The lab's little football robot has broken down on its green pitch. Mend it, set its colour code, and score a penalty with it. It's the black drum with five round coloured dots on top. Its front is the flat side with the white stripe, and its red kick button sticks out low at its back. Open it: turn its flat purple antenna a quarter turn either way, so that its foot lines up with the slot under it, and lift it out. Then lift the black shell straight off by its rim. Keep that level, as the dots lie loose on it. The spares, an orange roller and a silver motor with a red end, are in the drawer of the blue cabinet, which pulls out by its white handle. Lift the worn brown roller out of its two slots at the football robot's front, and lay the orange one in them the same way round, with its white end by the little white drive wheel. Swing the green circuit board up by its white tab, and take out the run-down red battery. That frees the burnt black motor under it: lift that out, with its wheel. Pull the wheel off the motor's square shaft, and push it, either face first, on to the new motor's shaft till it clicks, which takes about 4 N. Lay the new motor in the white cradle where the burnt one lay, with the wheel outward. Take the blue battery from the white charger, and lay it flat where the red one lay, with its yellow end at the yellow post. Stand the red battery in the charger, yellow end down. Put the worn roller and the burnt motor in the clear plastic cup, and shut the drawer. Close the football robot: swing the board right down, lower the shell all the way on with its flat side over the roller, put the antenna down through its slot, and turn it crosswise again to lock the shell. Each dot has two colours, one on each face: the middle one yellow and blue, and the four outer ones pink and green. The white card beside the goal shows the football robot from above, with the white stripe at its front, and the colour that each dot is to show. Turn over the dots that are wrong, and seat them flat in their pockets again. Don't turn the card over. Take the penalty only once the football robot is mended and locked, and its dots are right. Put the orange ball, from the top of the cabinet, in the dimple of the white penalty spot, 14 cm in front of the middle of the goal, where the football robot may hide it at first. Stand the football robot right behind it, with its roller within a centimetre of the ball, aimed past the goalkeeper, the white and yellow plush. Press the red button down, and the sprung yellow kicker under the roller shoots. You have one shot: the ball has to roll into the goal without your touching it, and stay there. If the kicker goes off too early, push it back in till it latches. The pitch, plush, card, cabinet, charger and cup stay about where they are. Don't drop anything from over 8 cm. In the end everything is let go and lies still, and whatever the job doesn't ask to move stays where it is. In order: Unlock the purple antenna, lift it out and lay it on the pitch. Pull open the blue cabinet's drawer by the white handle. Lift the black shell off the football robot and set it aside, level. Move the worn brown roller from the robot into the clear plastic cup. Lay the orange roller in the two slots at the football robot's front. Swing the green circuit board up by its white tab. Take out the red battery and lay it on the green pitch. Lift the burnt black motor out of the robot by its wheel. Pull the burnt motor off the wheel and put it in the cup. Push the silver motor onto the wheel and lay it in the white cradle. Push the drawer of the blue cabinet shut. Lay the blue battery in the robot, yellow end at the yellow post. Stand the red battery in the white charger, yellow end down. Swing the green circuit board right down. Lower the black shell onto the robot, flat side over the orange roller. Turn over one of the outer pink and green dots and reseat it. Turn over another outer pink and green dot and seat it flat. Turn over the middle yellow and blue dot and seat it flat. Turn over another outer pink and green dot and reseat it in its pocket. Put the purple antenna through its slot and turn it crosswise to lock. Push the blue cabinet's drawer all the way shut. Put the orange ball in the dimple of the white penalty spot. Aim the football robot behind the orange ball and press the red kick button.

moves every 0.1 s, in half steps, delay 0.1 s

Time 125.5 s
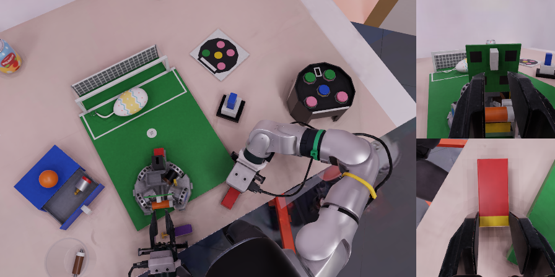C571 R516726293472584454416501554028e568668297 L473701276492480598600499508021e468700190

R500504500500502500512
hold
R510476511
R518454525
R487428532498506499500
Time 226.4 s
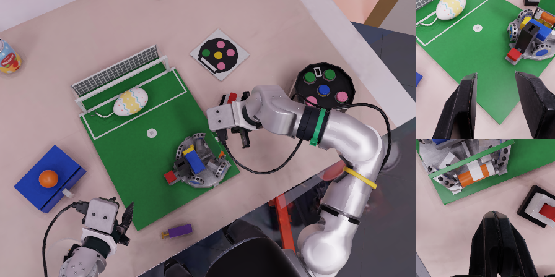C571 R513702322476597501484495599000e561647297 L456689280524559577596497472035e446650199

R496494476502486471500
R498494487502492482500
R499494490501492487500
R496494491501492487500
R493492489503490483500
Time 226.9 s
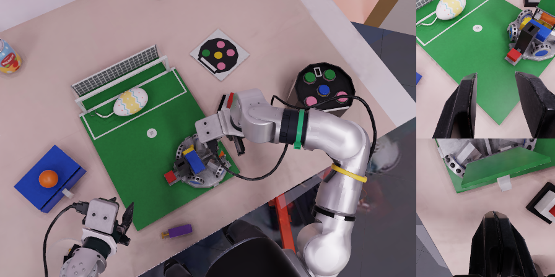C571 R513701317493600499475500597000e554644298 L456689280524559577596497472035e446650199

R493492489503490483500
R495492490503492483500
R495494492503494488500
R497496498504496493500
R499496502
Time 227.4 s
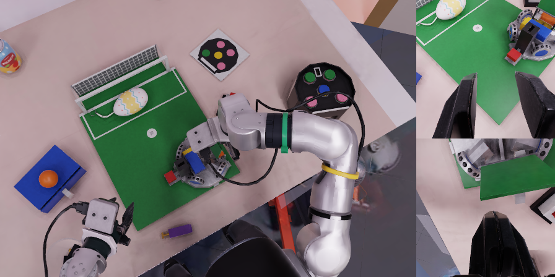C571 R511700314504600499469502595000e548642298 L456689280524559577596497472035e446650199

R498496503
R496496502
R498496503
R498496503
R497498501
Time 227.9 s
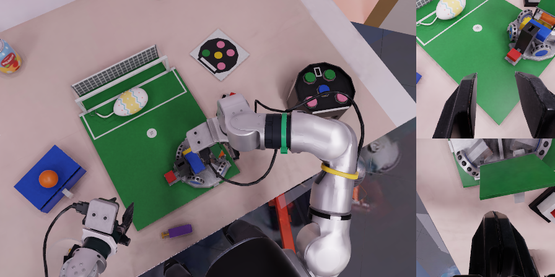C571 R511700315504600500469501595000e548642297 L456689280524559577596497472035e446650199

hold
hold
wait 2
R480500495
R461502488
R448500477
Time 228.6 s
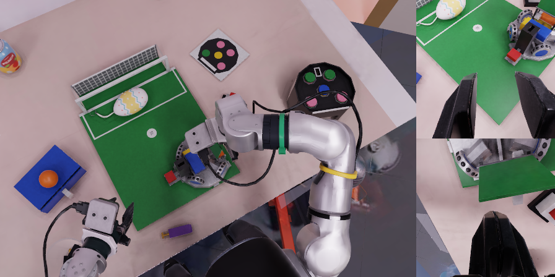C571 R510700314506600501468501595000e546642297 L456689280524559577596497472035e446650199

R448498470
R449506469
R449514469
R457528474
R466532479
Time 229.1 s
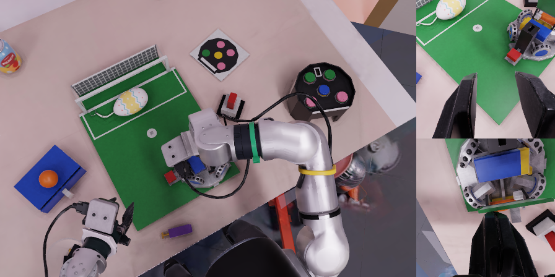C571 R498702308506600502467500594000e535643296 L456689280524559577596497472035e446650199

R476528485
R483524490
R490522494
R493522493
R494518494
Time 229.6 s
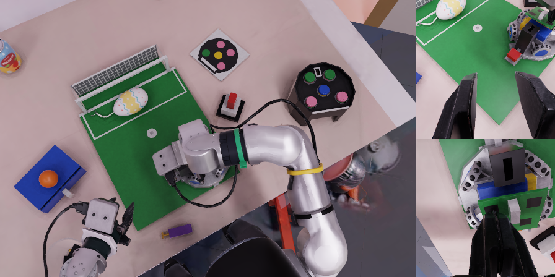C571 R494708305505600501468500595000e530648297 L456689280524559577596497472035e446650199

R496514495
R498514496
R498516496
R498518496
R499512497
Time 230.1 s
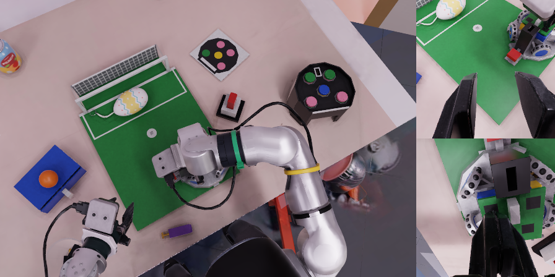C571 R493711305505600501468500595000e529650297 L456689280524559577596497472035e446650199

R499508497
R502508497
R502508497
R502508497
R502508497
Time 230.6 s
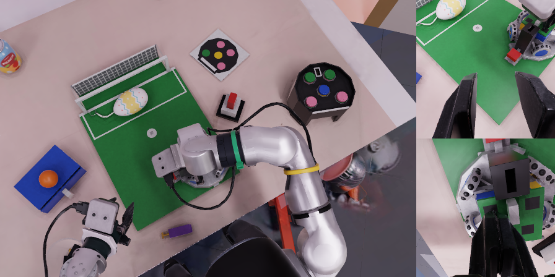C571 R493711305505600502468500595000e529650297 L456689280524559577596497472034e446650199

R502508497
R502508497
R502508497
R507478500
R511448505498496499500
R534444521502488492500
R553460540507480488500
R567474548510476483500
R546486533507482488500
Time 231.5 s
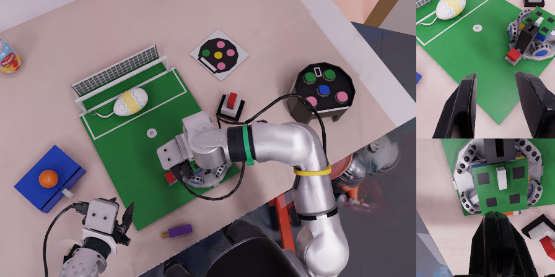C571 R498702310507600505462498592000e534643296 L456689280524559577596497472034e446650199

R546492536509482489500
R554492542510480487500
R568486554514476485500
R568490554513474482517
R570494555512474484517
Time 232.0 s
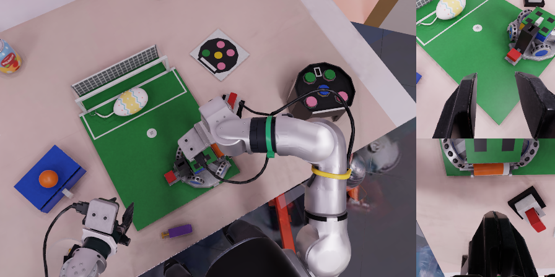C571 R510698319514598514448495585002e543640296 L456689280524559577596497472034e446650199

R568498554512474484513
R569498552512472484500
R569500552513472482500
R568500554513472482500
R566502553513472482500
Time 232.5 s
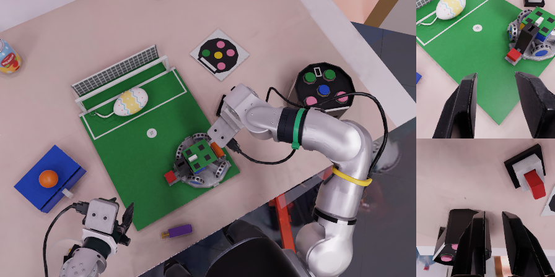C571 R524697331520594526433494574016e553639296 L456689280524559577596497472034e446650199

R567504555512472484500
R567504555512474484500
R565508554512474484500
R568514554512474484500
R566518550512476484500
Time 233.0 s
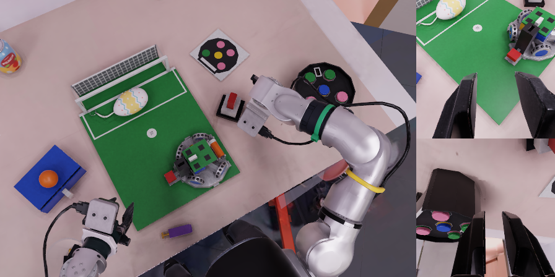C571 R538697343523589540419495558016e561641295 L456689280524559577596497472034e446650199

R547514534507482488500
R537514528505486489500
R532514524504488490500
R535516524505490491500
R531514519503490495500
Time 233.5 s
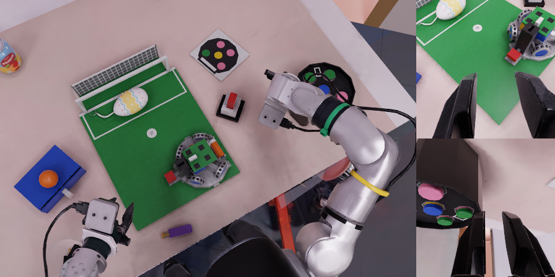C571 R546699350524584549412498547016e564643294 L456689280524559577596497472034e446650199

R527514517503494495500
R523512512500494496500
R520510510500496496500e508514502
R518510509500496496500e508514502
R514506511502496497500
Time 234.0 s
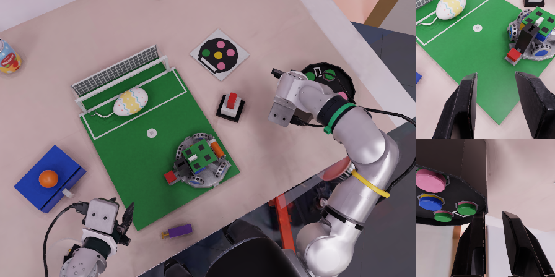C571 R551701353524582551409500542016e566645294 L456689280524559577596497472034e446650199

R510502514504494498500
R507504507
R505504503
R503504499
R504504498
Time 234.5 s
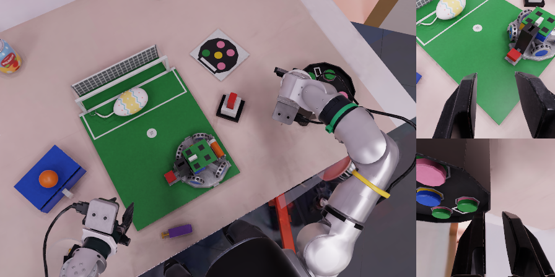C571 R553701355523581554408500539016e566646295 L456689280524559577596497472034e446650199

R504506498
R504506498
R501504498
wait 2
R503512507502498501500
R507520511501496503500
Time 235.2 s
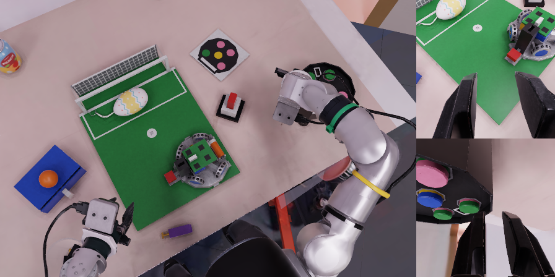C571 R553702355523581553408500539016e566646295 L456689280524559577596497472034e446650199

R509520515502496501500
R505510510
R505510508
R506512509
R508514510501498498500
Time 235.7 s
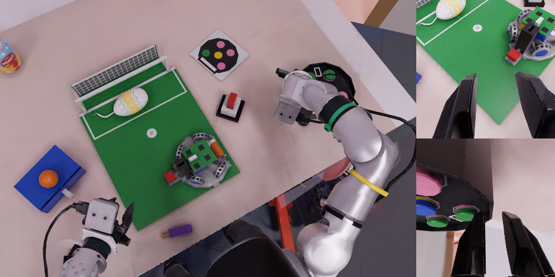C571 R554706357521581554407499538016e566648295 L456689280524559577596497472034e446650199

R506512509
R506512509
R507510507
R507506504
R506502501
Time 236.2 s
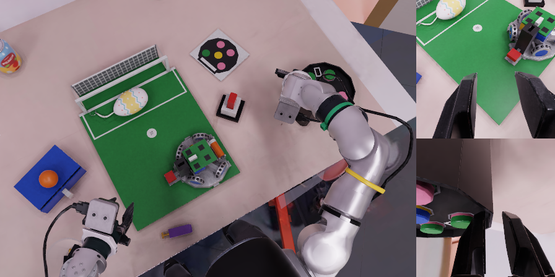C571 R554708359520581555407499536016e564649297 L456689280524559577596497472034e446650199

R506500501
R506500501
R504502500
hold
R501502498500502500484
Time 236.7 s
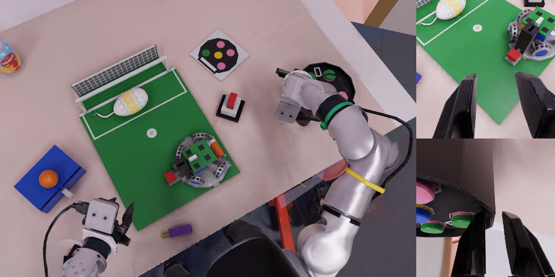C571 R555708359521581555407499536016e564649297 L456689280524559577596497472034e446650199

R503500499500502500484
R500500500500502500494
hold
hold
hold
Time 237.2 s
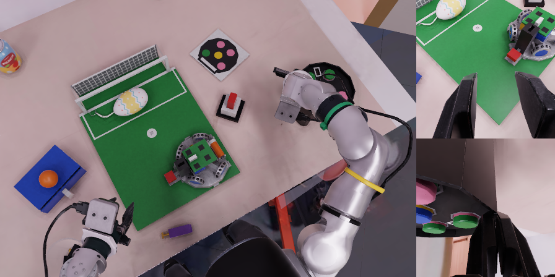C571 R555708359521581555407499537002e564649297 L456689280524559577596497472034e446650199

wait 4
R500464500
R500430500
R502402501
R503398499500500500498
R484408483500488500498
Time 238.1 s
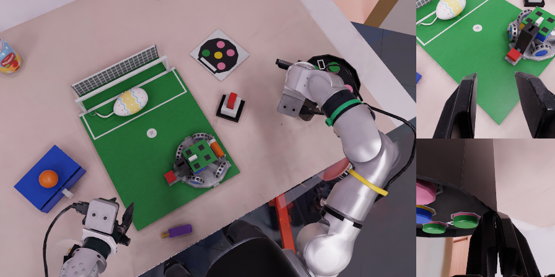C571 R555697359521581555407499537002e565646295 L456689280524559577596497472034e446650199

R469416469500476500498
R448448454500464500498
R439474446501458498498
R452490459502468497498
R448492459502466497498
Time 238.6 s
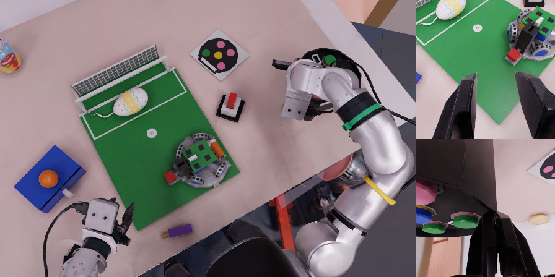C571 R547685351509582556402498519002e570641290 L456689280524559577596497472034e446650199

R442490457504462498498
R454490464504468500498
R451490461504466500498
R444490454504460500498
R434490443504452500498
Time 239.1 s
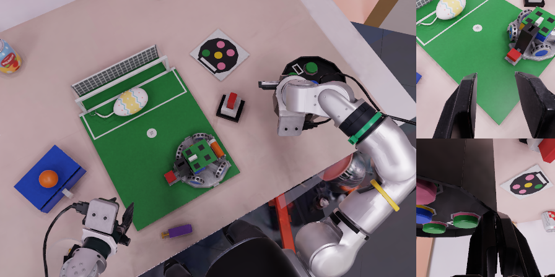C571 R538685342496582557400498496002e573642288 L456689280524559577596497472034e446650199

R433490440504450500498
R436490440506450499498
R437490438504450500498e504508500
R441490440504450500498e503508502
R441486443505450503498
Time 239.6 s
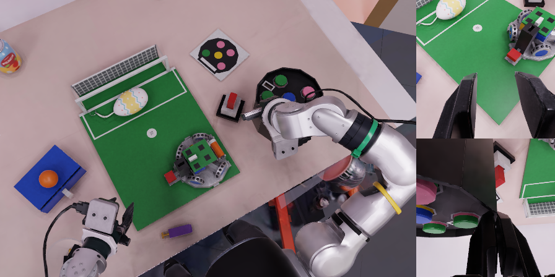C571 R526686328477583550407498462002e575642286 L456689280524559577596497472034e446650199

R440478444510450504498
R446488443506450501498
R449490445506450501498
R451490446506450501498
R453490450506452501498
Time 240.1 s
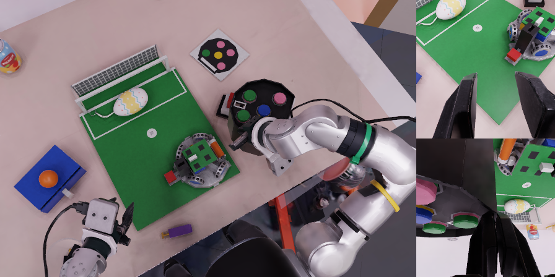C571 R515685315459583539427496432002e574642287 L456689280524559577596497472034e446650199

R453490450506452501498
R457492452505452503498
R458492453505452503498
R459494456504452500498
R460494459504452500498
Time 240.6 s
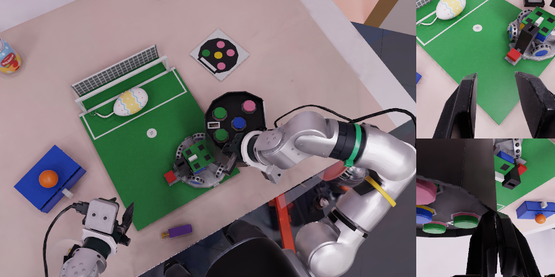C571 R506685304448582522455496411002e571640289 L456689280524559577596497472034e446650199

R472492476505468503498
R476490483505474503498
R476490483505474503498
R475494480503472502498
R482492491504482505498
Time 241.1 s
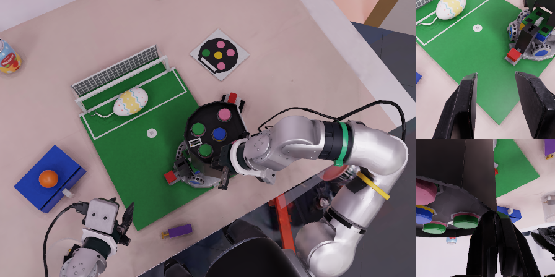C571 R500685296444583508479495402002e566638291 L456689280524559577596497472034e446650199

R483492494504484505498
R483490494504486505498
R482490491505484503498
R484490492505484503498e489508510
R484492492505484503498e489508510
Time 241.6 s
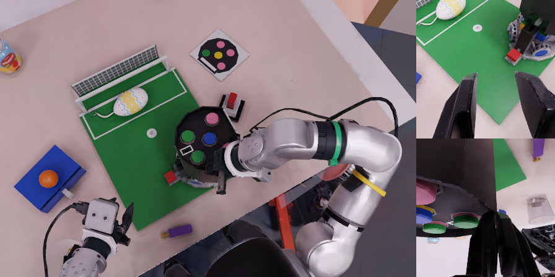C571 R498685293444583500492495400002e564638292 L456689280524559577596497472034e446650199

R483490494506486506498
R486486496506490506498
R490490501504496505498
R493490503504498505498
R492492505504498505498
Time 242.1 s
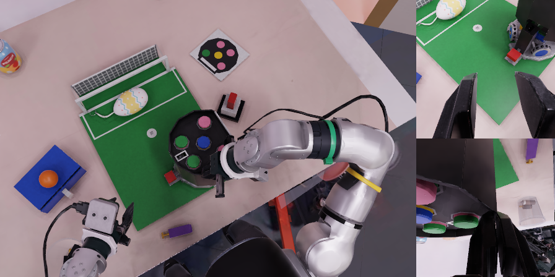C571 R496685292444583496499495400002e562639293 L456689280524559577596497472034e446650199

R494492506504500505498
R494492506504500505498
R495492504
R496494502
hold
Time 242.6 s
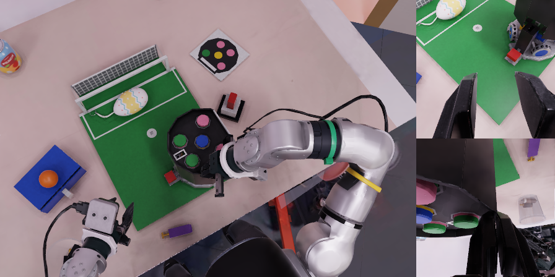C571 R496684292443582497500496400002e562639293 L456689280524559577596497472034e446650199

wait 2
R499512502505500503498
R496524502507500507498
R497542501506498506498
R498550499
R498534499
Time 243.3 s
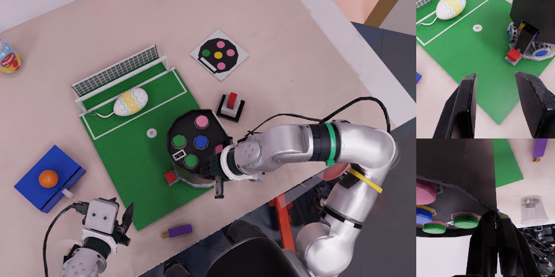C571 R495689292440580499500499400002e563642294 L456689280524559577596497472034e446650199

R500532500
R500532500
R503538499
R501524498
R501520498
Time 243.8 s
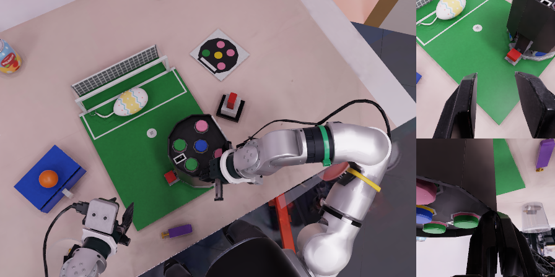C571 R495695293439579499500499400002e564645295 L456689280524559577596497472034e446650199

R502520497
R502524497
R502522497
R502522497
R502522497
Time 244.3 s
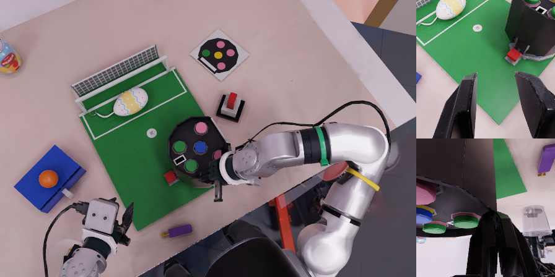C571 R495699293439579500500499400002e563646296 L456689280524559577596497472034e446650199

R502516497
R503510495
R503506495
R503506495
R504506498
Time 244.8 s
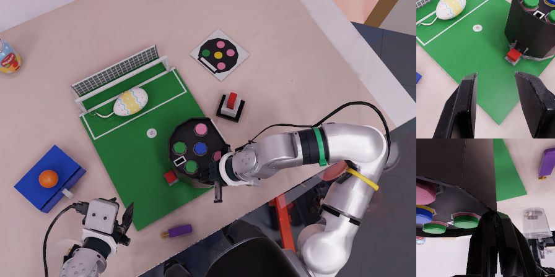C571 R495700293439579500500500400002e563647296 L456689280524559577596497472034e446650199

R505506496
R502504497
R502502497
hold
hold
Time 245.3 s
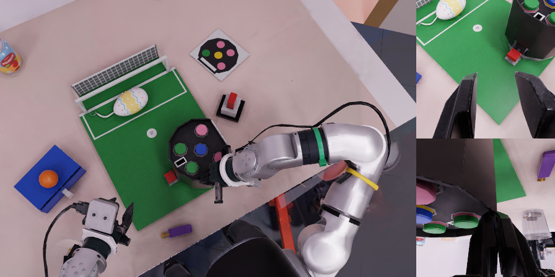C571 R495701292439579499501500400002e563647296 L456689280524559577596497472034e446650199

hold
R502504501502502501498
R502508501
R502512501
R499512502
R499512502
R499512502
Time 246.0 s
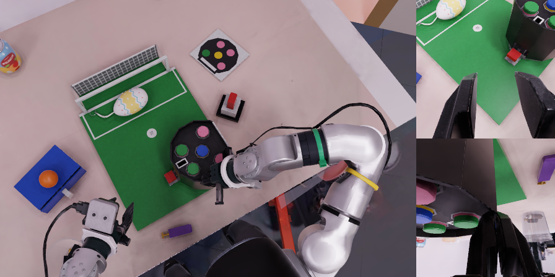C571 R495703292439579500500499400002e563648297 L456689280524559577596497472034e446650199

R497512501
R497512501
R497508501
R499506502
R500504500
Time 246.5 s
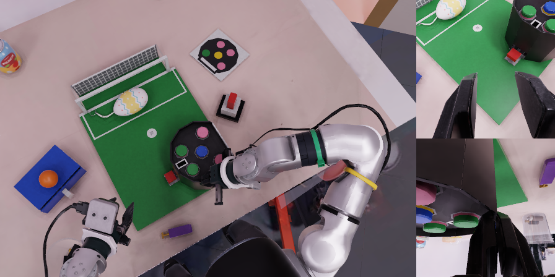C571 R495705292439579500500500400002e563649297 L456689280524559577596497472034e446650199

R500504500
R502504501
R502504501
hold
R500500500
hold
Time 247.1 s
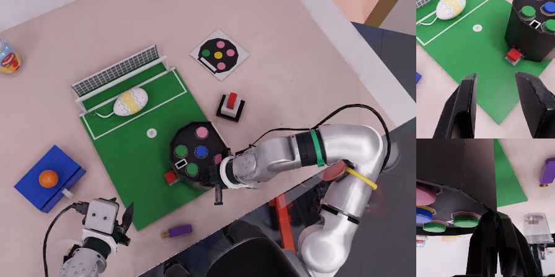C571 R495705292438579500500500400002e563649297 L456689280524559577596497472034e446650199

hold
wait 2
R502500501500500500515
R502500501500500500515
R501500498499500502512
hold
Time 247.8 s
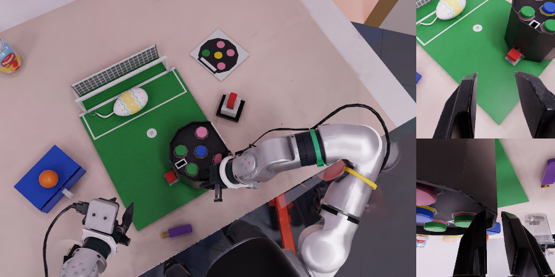C571 R495705293439579501500501400015e563649297 L456689280524559577596497472034e446650199

hold
hold
hold
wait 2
R519476500498502499500
R538454500496504500500
